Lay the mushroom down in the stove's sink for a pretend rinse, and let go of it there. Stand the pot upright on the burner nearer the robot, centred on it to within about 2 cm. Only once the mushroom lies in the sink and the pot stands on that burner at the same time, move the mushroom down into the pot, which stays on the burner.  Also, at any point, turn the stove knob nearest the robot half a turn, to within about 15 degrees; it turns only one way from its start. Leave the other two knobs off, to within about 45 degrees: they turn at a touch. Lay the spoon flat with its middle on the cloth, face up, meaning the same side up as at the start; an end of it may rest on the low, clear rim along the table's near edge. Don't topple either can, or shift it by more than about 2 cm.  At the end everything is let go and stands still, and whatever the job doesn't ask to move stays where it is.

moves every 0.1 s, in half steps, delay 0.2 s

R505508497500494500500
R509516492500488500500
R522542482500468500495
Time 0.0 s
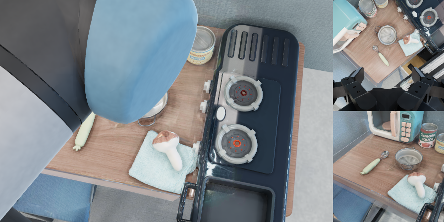C568 R475605321499600501559502419085

R532566472500452500495
R551600457498424499488
R565630445498404499488
R577656434499384497483
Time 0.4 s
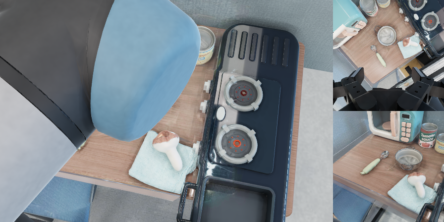C568 R478609320499600502568502427084

R586674426499370497486
R592684420499362497482
R595692416498356499485
R593698418498360499483
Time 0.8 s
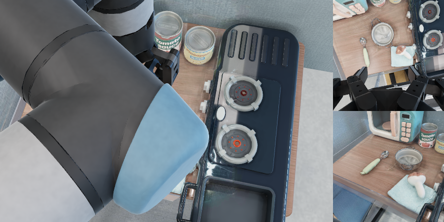C568 R487626313500600501593501463071

R588706420498364499487
R569702433498390499489
R550696448498416499494
R528662463497446501500
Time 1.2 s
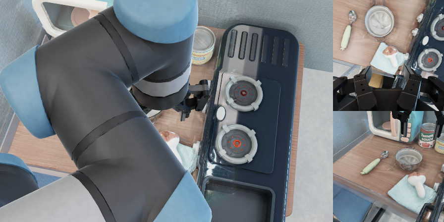C568 R499649304500600501598500521055

R512626476497468501500
R502582486497484501500
R499550491499492502500
R496528492
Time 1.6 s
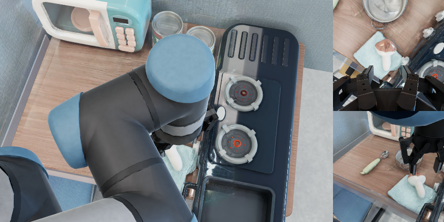C568 R503666301500600500591499542052

R495516494
R495510494
R495506496
R497504497
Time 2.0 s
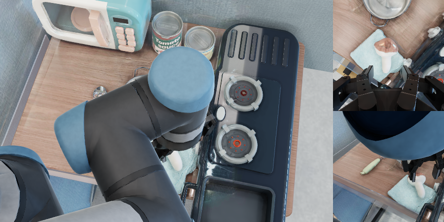C568 R503671300500600500590500544052

R496502499
hold
hold
hold
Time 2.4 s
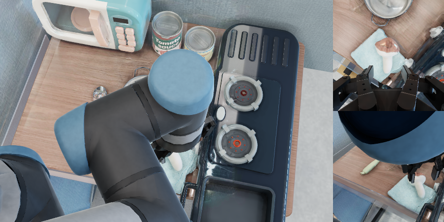C568 R502671300500600500590500544052

hold
R500510500500502500493
R500522500500502500493
R498546499500504500482
R498566499500504500482
R498566499501504498485
R498562499501502498489
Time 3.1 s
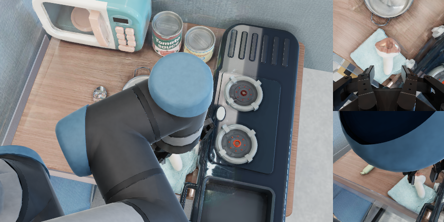C568 R502674300499600500590501543047

R498542499501502498494
R499528502
R499514502
R499508502
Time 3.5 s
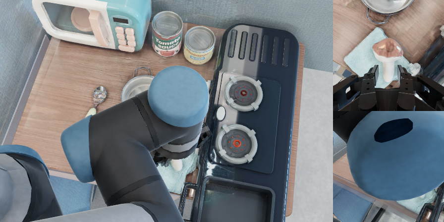C568 R502682300500600500591500542034

R500504500498500499466
R500502500498500499466
R500500500498500499466
hold
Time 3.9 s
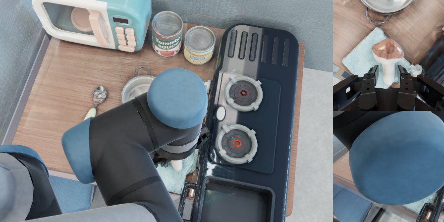C568 R502683300500600500591500542034

R502498501500500500473
R504498501500500500487
R502498501500500500487
R502498501500500500487
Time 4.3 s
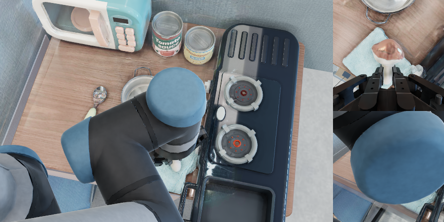C568 R502683300500600499591500542013

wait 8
R500488500
R500476500
R503438499
R503406499500498500490
R519388485500486500490
R534382473500474500490
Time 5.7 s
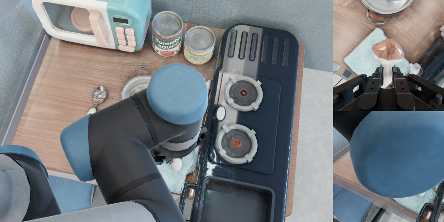C568 R502679300500600499591500542013

R565408445500450500490
R593434422500428500490
R621462399500408500490
R641480384500394500490
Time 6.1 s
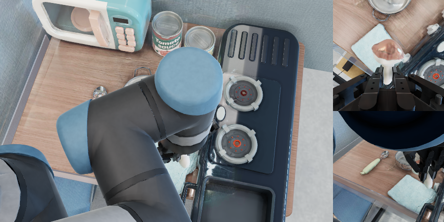C568 R506666297500600499586500551013

R644494381500394500490
R641504384500396500490
R613532405500416500490
R588558427500434500490
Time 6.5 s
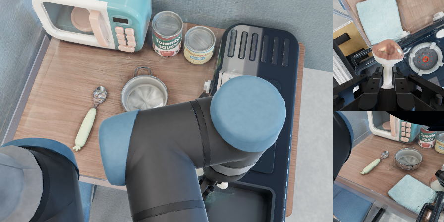C568 R524663283500600500555500584013

R557580453500458500490
R532594472502476501490
R515588486501488503490
R504576493
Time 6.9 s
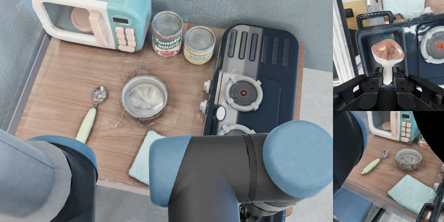C568 R533668275501600500533500595013

R501552498
R498534499
R497520501
R496510501
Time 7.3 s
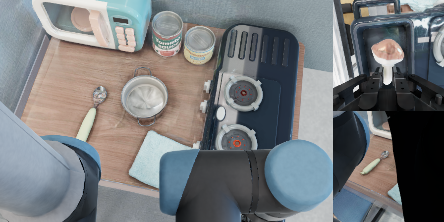C568 R535678273500600500529500596013

R496506501
R496504501
R497504501
hold
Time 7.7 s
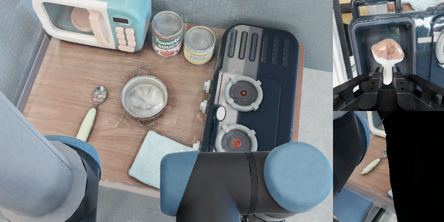C568 R535679273500600500529500596013

hold
hold
hold
hold
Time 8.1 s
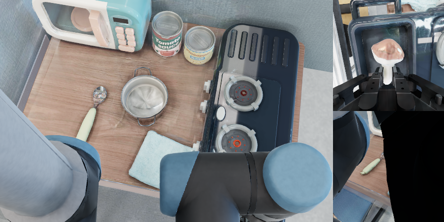C568 R534679274499600500529500596013

R500498500498500499518
R500498500498500499517
R500486500500500500517
R500474500501500498517
R499438502501500498517
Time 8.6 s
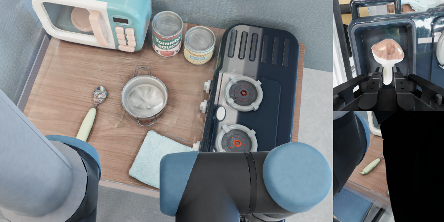C568 R534679274499600500529500596014

R498406506500502500500
R487394527500512500500
R474392551499522502500
R451418592496542505500
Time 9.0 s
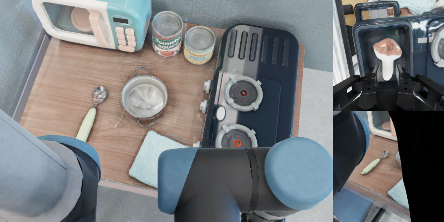C568 R534672274499600500530500595031

R430446625496556507500
R412470655495570509500
R402486675493580508500
R394496687493584510500
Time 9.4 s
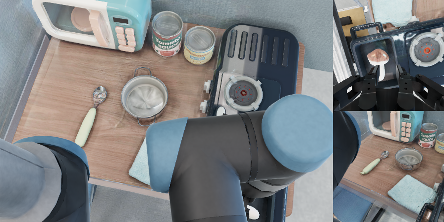C568 R528663286497600499546502589031

R390500692491588510500
R387504695489588509500
R387504697489590509500
R395512683489582509500
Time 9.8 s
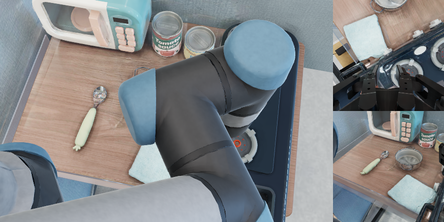C568 R517662305493600498571506570031

R402520668489576507500
R424544629492558506500
R444564594492542504500
R465570558495526503500
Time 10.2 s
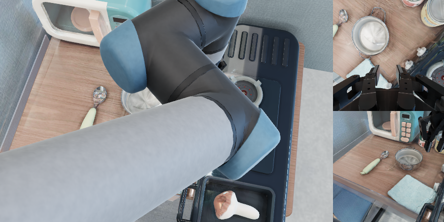C568 R503664329488599496592512538031

R482568532497514501500
R492550519499506502500
R495532509
R497518503
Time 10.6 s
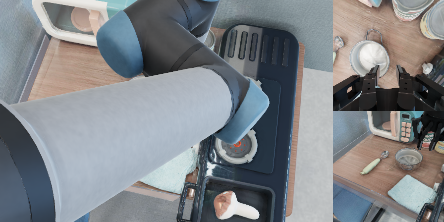C568 R499671336487599496595514528031

R497510501
R498504499
R498502499
R500502500
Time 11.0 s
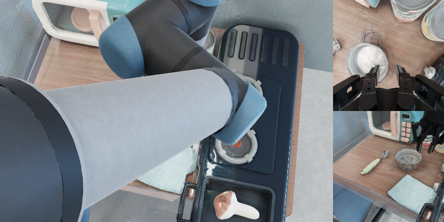C568 R499674336486599496595514527031

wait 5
R496508499
R492516500
R490530499
R490540499
R492542500
R494540500
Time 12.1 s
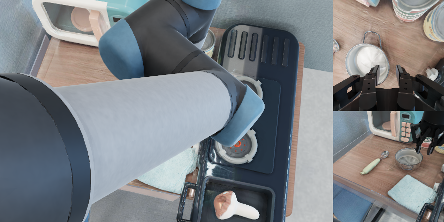C568 R498676336486599496595514527031

R496530501
R496520501
R496512501
R496506501
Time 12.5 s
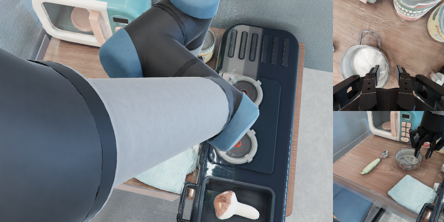C568 R498681336486599496595514527031

R497502501500500500469
R498500499500500500469
R498500499500500500469
hold
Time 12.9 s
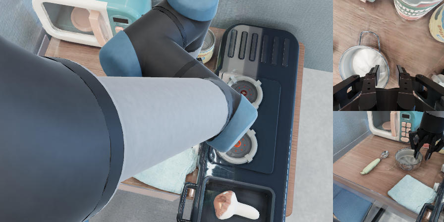C568 R498682336486599496595514527031

R500500500500500500476
R500498500501500498491
R500498500501500498492
R502498501500500500492
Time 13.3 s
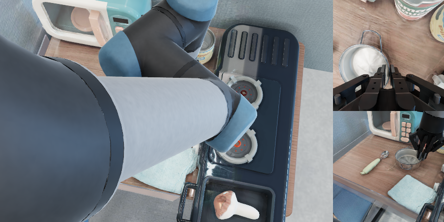C568 R497682336486599496595515527008

hold
hold
hold
hold
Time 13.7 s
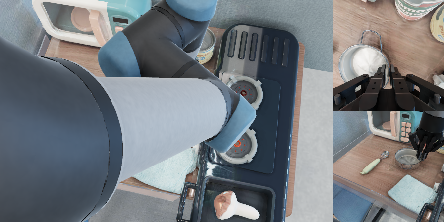C568 R497682336486599496595514527008

hold
hold
hold
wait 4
R498488499
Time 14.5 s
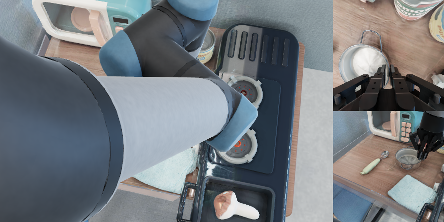C568 R498682336486599496595515527008

R498476499
R498438499
R498406499
R508384496501494498492
R518372491501486498492
R548394475501464498492
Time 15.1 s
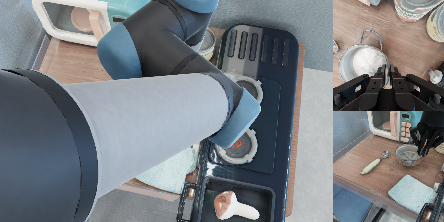C568 R498676336486599496595515527008

R576420459501444496492
R611450438501416496492
R639472422501396498492
R657486413501382498492
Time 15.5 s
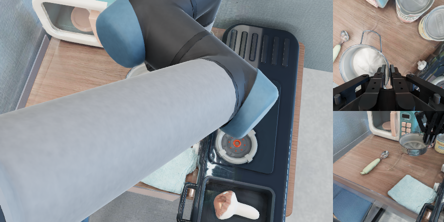C568 R502663334488599495591513539008

R664494409498376499492
R650500415497386501492
R634506424495398503492
R599522445495426503492
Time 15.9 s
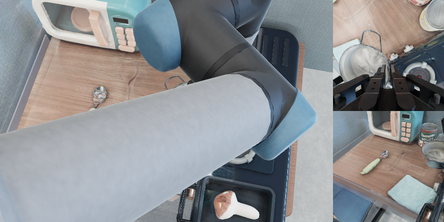C568 R523660323493599490559512580008

R569538461497448501492
R541544477497470501492
R523546486500484500492
R511536493500492500492
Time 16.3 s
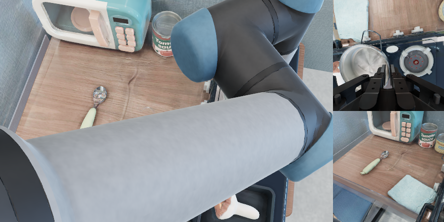C568 R533662317495599487534514593008

R504526495
R499516496
R499510497
R497508497
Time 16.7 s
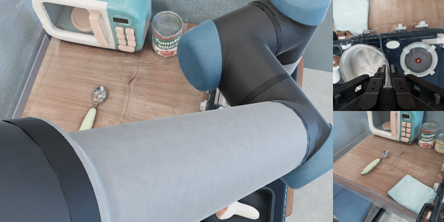C568 R536666316496599487529513595008

R499506497
R498504499
hold
hold
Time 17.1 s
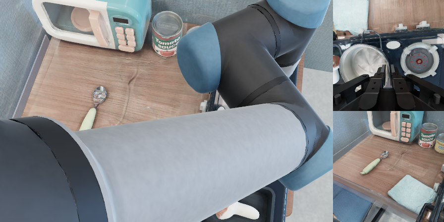C568 R535667316496599487529514595008

hold
hold
R500498500500500500520
R500498500500500500520
R499486502500500500520
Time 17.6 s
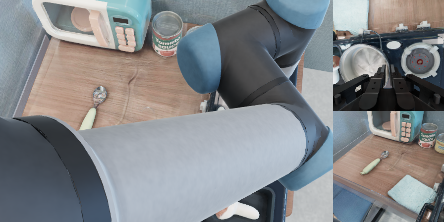C568 R535667316496599487529514595008

R501474504500500500520
R503448503500500500518
R504424501
R503426471503500499500
